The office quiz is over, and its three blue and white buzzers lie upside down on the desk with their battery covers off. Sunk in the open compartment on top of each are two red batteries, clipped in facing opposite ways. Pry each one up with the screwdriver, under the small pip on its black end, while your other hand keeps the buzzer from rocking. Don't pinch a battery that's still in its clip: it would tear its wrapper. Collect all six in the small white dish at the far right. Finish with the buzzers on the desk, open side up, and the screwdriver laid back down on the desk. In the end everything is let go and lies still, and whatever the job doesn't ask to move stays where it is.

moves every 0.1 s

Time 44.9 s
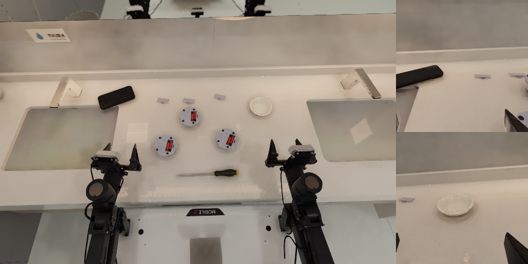C561 R576674337495507600600503505088 L433672332508502600600494492088

R493500500495495495460
R485501500490491491460
R475501498485484484467
R469503496481479479486
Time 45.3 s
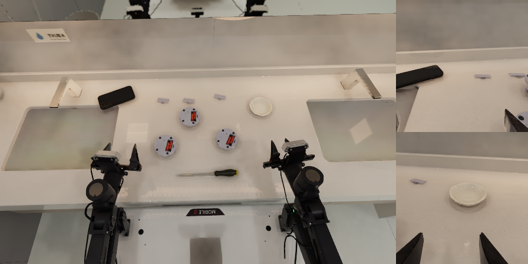C561 R569675336482522596598491520044 L433672332508502600600494492088

R465507493480474478495
R465510490480472478500
R466513485482470480500
R466513482483469482500
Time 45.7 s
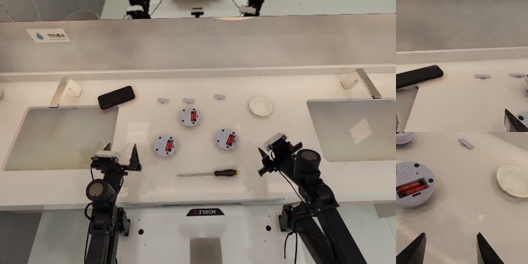C561 R556678332460551576579476557042 L433672332508502600600494492088

R467514478483467484500
R468514477484466485500
R469515474485465488500
R469515471485464491500
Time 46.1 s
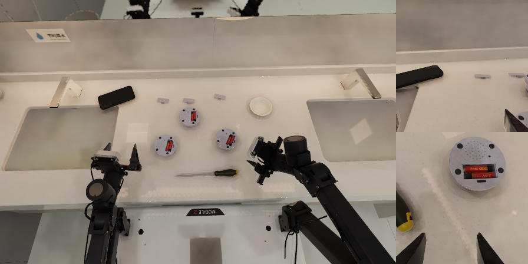C561 R545684323446573542542480588042 L433672332508502600600494492088

R470515469485463494500
R471515468485462497500
R477512473488470499500
R483508479492477501500
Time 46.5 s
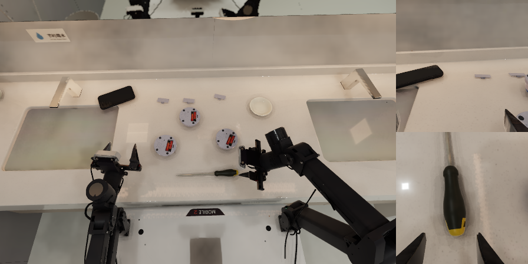C561 R536690312440580504502496600042 L433672332508502600600494492088

R491502488496488501500
R496499494498494502500
R499498496
R499498496
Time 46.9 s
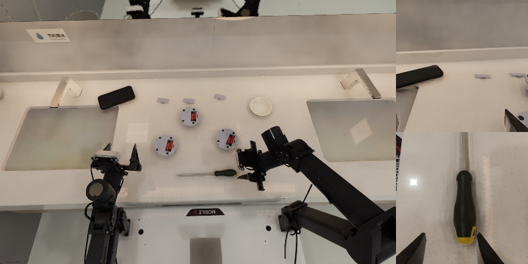C561 R535690311440580499494497600042 L433672332508502600600494492088

R499498497
R499499497
R499499498
hold
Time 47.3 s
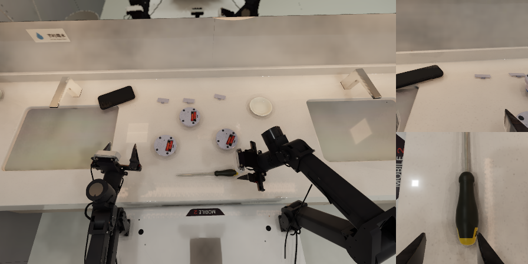C561 R534690310439579497494499600042 L433672332508502600600494492088

hold
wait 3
R491506503
R482513507
R476520512
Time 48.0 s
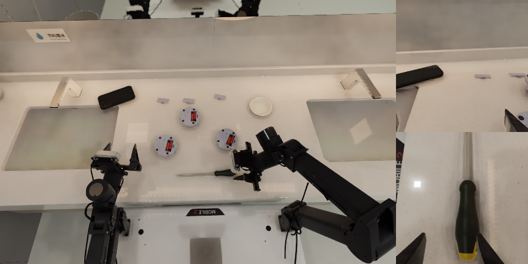C561 R530693310439579495492500600042 L433672332508502600600494492088

R475523514
R481523511
R487522508
R493516505
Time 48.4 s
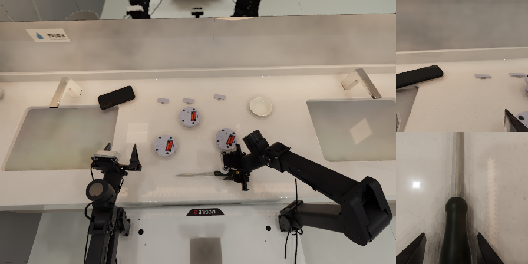C561 R523701312439579495492500600042 L433672332508502600600494492088

R496511504
R498505504
R500503502
R501502502501500498460
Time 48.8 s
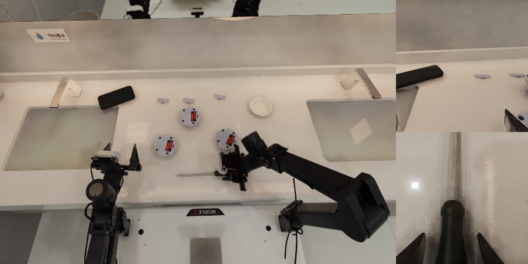C561 R522703313439579496493500600034 L433672332508502600600494492088

R501502502501500498460
R501502501501501499473
R501501501501501499474
R501501501501501499474
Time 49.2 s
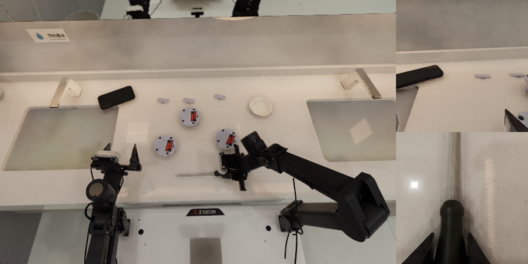C561 R522703313439579496493499600026 L433672332508502600600494492088

R501501501500500499474
R501495501
R501488501
R501476500
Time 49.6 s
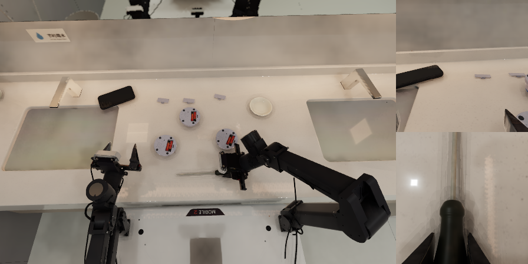C561 R523700314441580497493499600026 L433672332508502600600494492088

R499465499
R499463499
R499467497
R499481497
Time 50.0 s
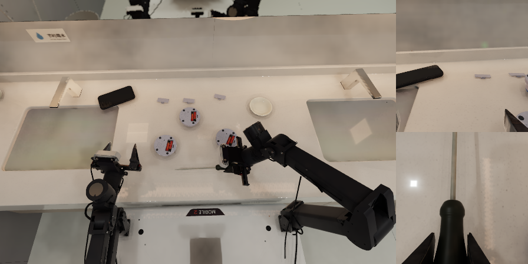C561 R523688314440580497493498600026 L433672332508502600600494492088

R499492497
R499498498
R498497499
R498497499
R498497499
R498497499
R498497499
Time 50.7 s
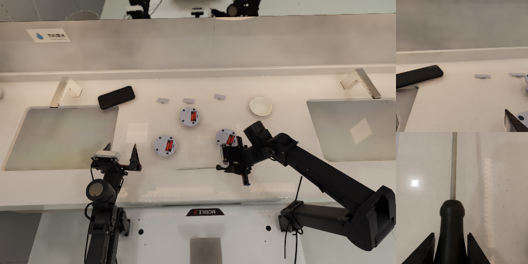C561 R523688314440580497493499600026 L433672332508502600600494492088

R498498499
hold
hold
hold
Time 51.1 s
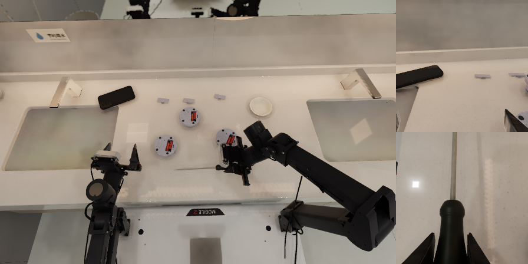C561 R522687314440580496493499600026 L433672332508502600600494492088

R499493501497509500490 L506495501497504504477
R499487502493518499490 L512490501494507507476
R499481504488530499490 L522479502491513513487
R500478504484537498490 L528475503488518517500
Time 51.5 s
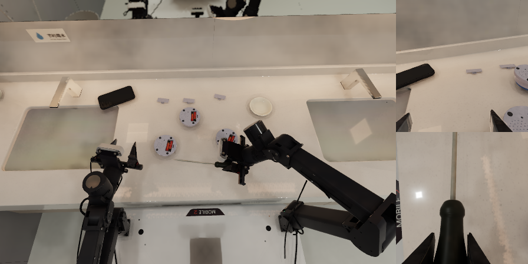C561 R521681314440580503517509598026 L438666333518513597598503481065

R501477505483541500490 L532476505487522519500
R501477506483542502490 L533480506487523519500
R502479506484543505490 L534483508487524518500
R501478506484543507490 L534483510488525517500
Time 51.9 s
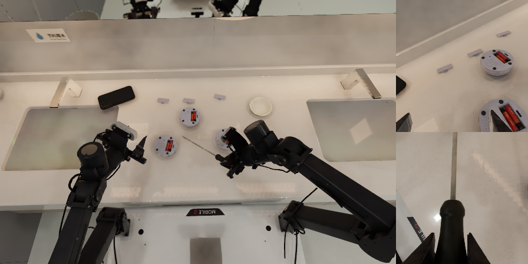C561 R520672315442580516560529574026 L451657337540536584586517452065

R501478507485542510490 L535487511489527516500
R501479508485542512490 L537489511490528515500
R501479508486541515490 L539493511491529512500
R501478508486540517490 L540495512492529511500
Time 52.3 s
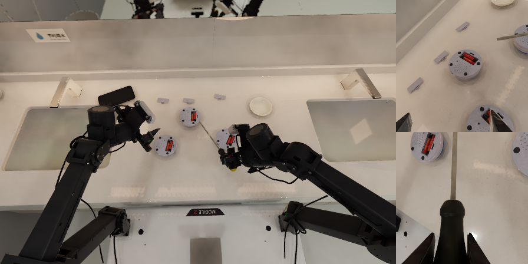C561 R520664316442576528581550530026 L465653344558555560560521423065

R501478509486539519490 L542500512492530509500
R501479509487539521490 L543503512492531507500
R502480508487538522490 L545510510492532505500
R503480508487537524490 L546514508492532503500
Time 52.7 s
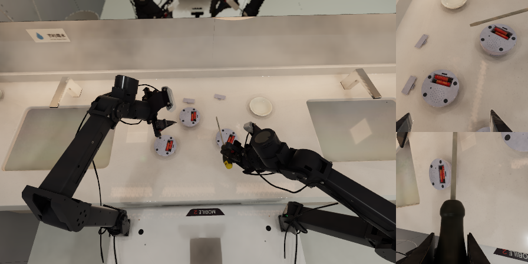C561 R520656316440569541569571483026 L481656352570566529525515404065

R504483508486536525490 L547519505492532500500
R505484508486535527490 L547522504491531498500
R505485508486533528490 L546527500491530497500
R506485508486532529490 L545529497492528495500
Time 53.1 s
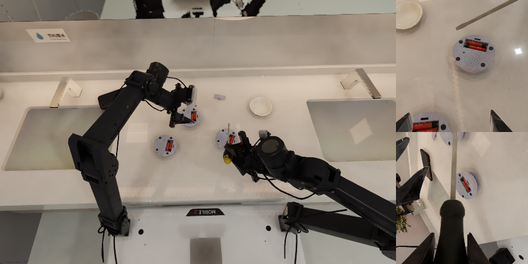C561 R521651317438559551531579447026 L499666357575566494488504401065

R507485507486531531490 L543532492492525494500
R508486507486530532490 L541532489492522493500
R508488506485528533490 L540531483493516494500
R509488506485527534490 L540529480495511495500
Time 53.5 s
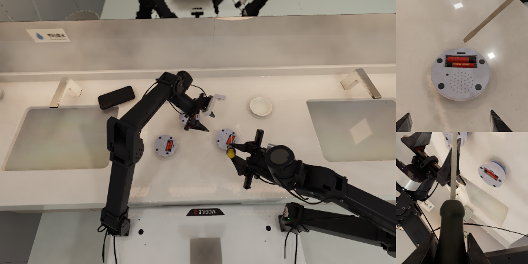C561 R524647316436547561481567428026 L515681354574561470464498407065

R508490506488523527490 L534519483498506495500
R507492507492518521490 L526513487498502497500
R505496507497512511490 L513504493
R504496506500507505490 L505499497
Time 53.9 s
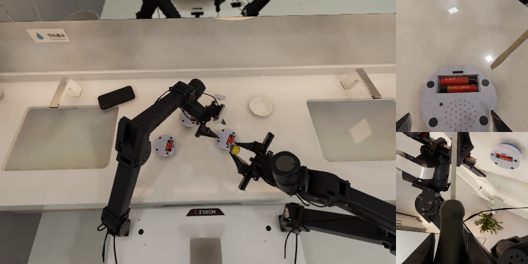C561 R525646317437541566456551426026 L523686351574559467460499408065

R503497506501504502490 L500498497
R502497506502504501490 L500498497
R502497505502503500490 L500497497
R502498505502503500490 L500496498
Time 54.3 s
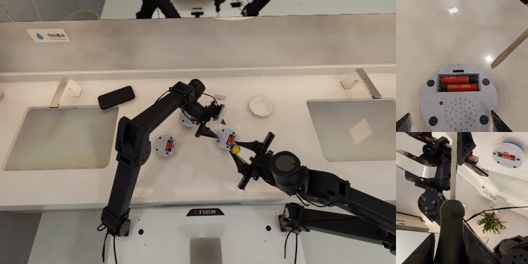C561 R525645317437540567454550427026 L523687351574559467461498408065

R502498504502503500490 L500497498
R501499503 L500497498
L500498499
hold
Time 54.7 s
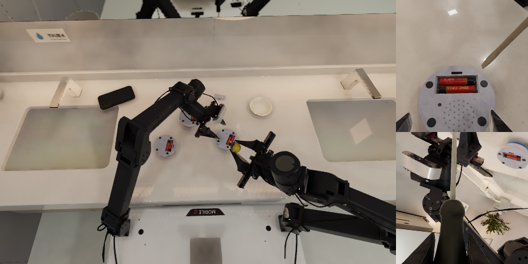C561 R526645318439539569453551429026 L523686350574558466461497408065

hold
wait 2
R506498509494500503490 L504503497
R512496518488500507490 L507507495
R514495520485498509490 L511511493
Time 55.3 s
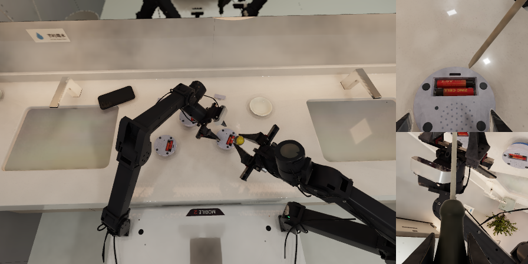C561 R530644324439542567448543426026 L525688349574557466461496408065

R513498518484496510490 L513511492502501499500
R512500518484496510490 L510509495
R512501518484496510490 L507508498
R512502518484496510490 L503507501
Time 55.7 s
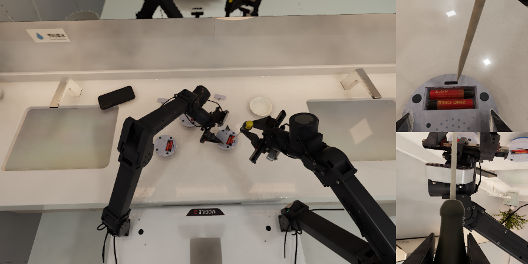C561 R536645334435548558443520420026 L528692347575557465460497409065

R512504518484496510490 L501507501
R509507513487496509490 L501507500
R505508507491496507490 L500508500
R500504500495497505490 L500507501
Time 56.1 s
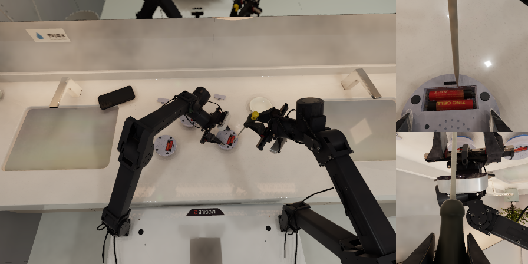C561 R540649341430551550443503418026 L528693347576556465460498409065

R498500497498497503490 L499507501
R497499496499498502490 L499506501
R498499496 L499506501
R498499497 L499506501
R498499497 L499506501
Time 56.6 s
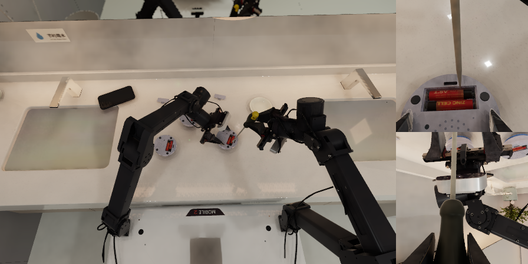C561 R540649341429551549444502417026 L528693347576556465460498409065

R498499497 L499506501
R499500498 L499505501
L499504501
L499503501
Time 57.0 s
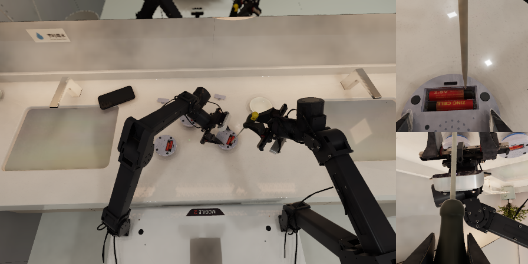C561 R539648340428550548445502417026 L528693347575556466460498409065

L499503501
L499503501
L499503501
L499503501
L499503501
L499502501
L499502501
L499502501
L499502501
L499502501
R499503498 L499502501
R497506496 L499502500
R497505497 L499502500
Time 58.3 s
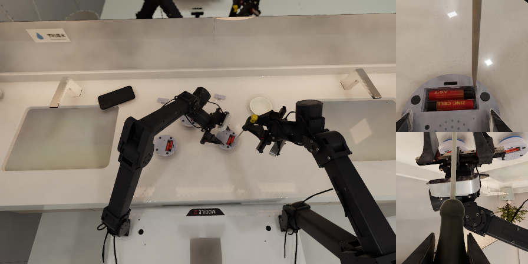C561 R539650338428551547445500416026 L528693347575557466460499409065

R498504499 L499502501
R499502500
R499501499
R499500499
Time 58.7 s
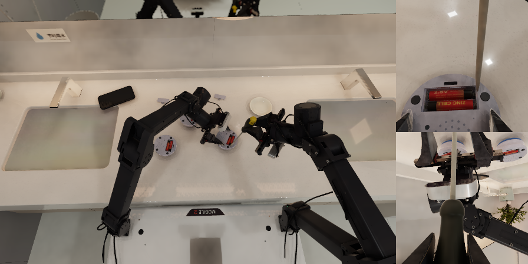C561 R538651338428551548445501417026 L528693347575557466460499409065

R498501498
R497504498501500499490
R497507497502500499490
R497507497
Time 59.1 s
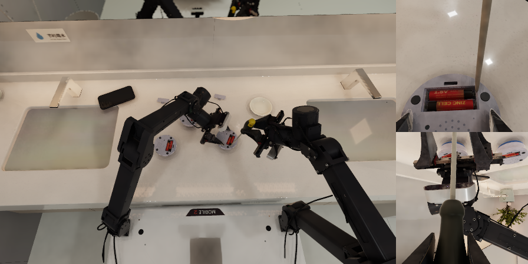C561 R538653337429550549445503417026 L528693347575557466460499409065

R497505497502500499490
R495503493505500498490
R493502488507500496490
R492502486509500495490
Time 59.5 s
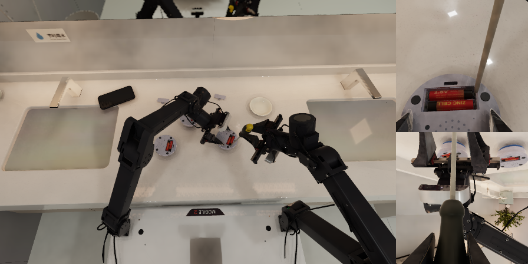C561 R536654333431549553445513417026 L528693347575557466460499409065

R492503485509500495490
R492504485509500495490
R492505486508500495490
R492505486508500496490
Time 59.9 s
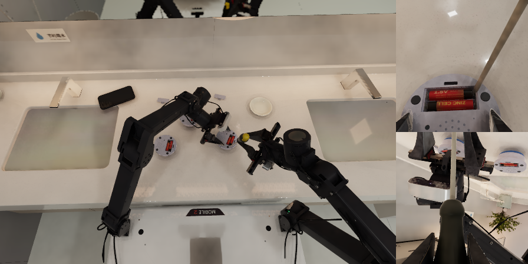C561 R533655327434545559447527420026 L528693347575557466460499409065

R492505486509500496490
R492506486509500496490
R492506486509500495490
R491507486509500495490
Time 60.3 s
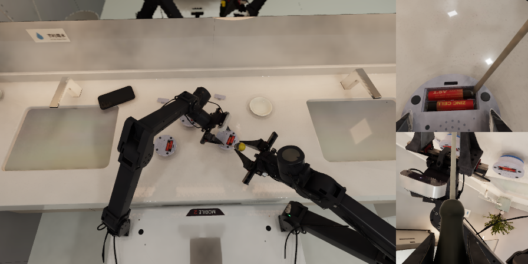C561 R531656322436541565449541424026 L528693347575557466460499409065

R492508486509500495490
R492508486509500496490
R492508486508500495490
R492509487508500495490
